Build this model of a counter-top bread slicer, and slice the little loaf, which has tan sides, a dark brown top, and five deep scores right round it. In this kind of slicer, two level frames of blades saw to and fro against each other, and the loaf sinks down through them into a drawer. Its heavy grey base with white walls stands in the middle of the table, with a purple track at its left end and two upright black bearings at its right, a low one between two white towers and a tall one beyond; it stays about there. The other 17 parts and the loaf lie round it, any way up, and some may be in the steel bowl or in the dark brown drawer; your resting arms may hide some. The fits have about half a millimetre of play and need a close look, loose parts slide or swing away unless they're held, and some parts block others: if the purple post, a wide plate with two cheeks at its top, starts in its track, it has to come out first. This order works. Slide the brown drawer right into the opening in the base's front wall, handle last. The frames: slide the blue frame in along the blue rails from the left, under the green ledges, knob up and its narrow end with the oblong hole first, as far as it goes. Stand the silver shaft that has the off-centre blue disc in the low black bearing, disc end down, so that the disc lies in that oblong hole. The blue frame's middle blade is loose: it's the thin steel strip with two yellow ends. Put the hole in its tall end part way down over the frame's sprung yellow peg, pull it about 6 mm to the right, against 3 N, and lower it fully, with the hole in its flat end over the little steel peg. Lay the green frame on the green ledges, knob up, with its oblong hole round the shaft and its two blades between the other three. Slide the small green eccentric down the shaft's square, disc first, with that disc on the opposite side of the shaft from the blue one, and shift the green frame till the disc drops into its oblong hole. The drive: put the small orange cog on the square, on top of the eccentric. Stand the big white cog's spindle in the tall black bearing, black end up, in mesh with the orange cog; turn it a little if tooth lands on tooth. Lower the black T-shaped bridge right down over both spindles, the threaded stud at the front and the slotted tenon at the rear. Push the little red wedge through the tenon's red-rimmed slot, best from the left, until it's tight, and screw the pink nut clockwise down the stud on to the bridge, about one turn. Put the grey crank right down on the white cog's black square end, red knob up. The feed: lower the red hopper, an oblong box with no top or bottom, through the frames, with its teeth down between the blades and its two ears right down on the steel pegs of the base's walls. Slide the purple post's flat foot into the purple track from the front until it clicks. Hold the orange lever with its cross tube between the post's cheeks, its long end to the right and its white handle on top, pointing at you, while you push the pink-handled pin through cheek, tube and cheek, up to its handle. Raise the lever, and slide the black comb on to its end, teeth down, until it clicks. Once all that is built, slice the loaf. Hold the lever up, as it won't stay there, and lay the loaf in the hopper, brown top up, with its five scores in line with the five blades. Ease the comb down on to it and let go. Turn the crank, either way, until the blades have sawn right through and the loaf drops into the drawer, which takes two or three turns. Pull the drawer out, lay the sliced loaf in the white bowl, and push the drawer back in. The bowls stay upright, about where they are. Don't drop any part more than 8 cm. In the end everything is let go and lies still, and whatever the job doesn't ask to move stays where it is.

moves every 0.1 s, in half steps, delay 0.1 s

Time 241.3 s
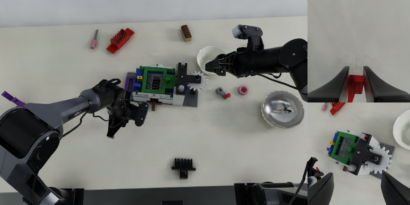C567 R546648345446575538584548524060 L475700321501600499468499405017

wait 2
L500518500
L500534500
L500538502
L498540498
L497532495
L495522493
L495518493497500503514
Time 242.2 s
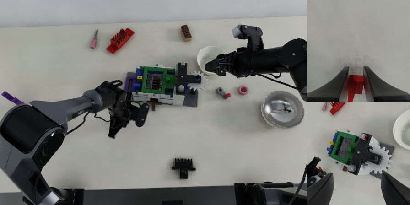C567 R546648345446575538584548524060 L475703322502600500468500405017

L495516493497500503513
L495516493497502503510
L495514493
L497512493
L499508496
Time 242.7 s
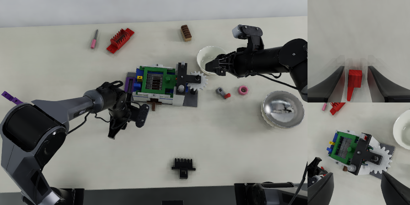C567 R546648345446575538584548524060 L475705322500600499467499406029

L498504498
hold
L494500501
L491500502
L491500502
L495500503
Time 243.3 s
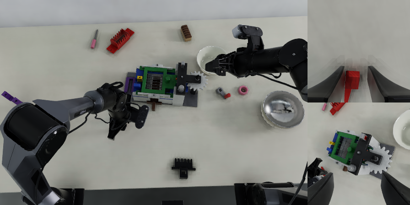C567 R546648345446575538584548524060 L474706321500600498467498406029

L497498503
hold
L498498502500500498472
L498498502500500498472
L500498502500500500484
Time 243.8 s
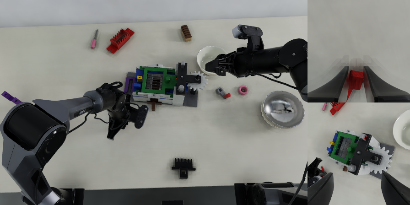C567 R546648345446575538584548524060 L474706321500600498467498406018

L500498502500498500484
L500498500500498500484
L502490500
L502482500
L502464500
L502444502
L502452502
L503470505
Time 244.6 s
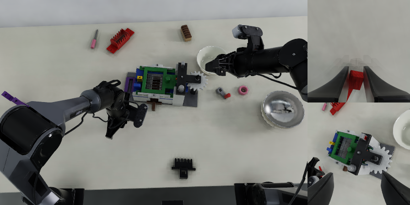C567 R546648345446575538584548524060 L473702321500600498466498406018

L503484505
L503488505
L503490505
L503490505
L503490505
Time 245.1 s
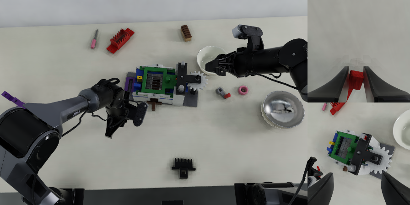C567 R546648345446575538584548524060 L473700321500600498467498406018

L502494502
hold
hold
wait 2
L500498498491478496490
L500496498479458493490
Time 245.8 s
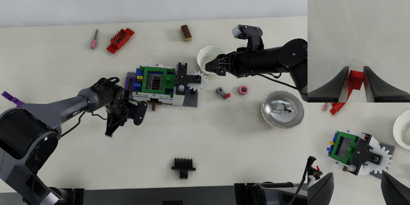C567 R546648345446575538584548524060 L474699322500600499468499405018

L503496497471440492490
L503500495465434490490
L504504491463432490490
L504504491463432490490
L506502491463430490490
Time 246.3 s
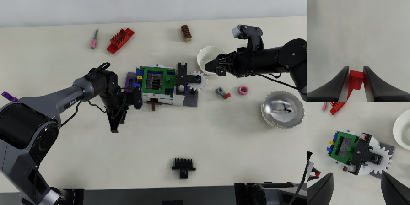C567 R546648345446575538584548524060 L473697322509598484506483402018

L508502492461430489490
L508502492461432489490
L508502493463432490490
L507500495463432490490
L509500496463432490490
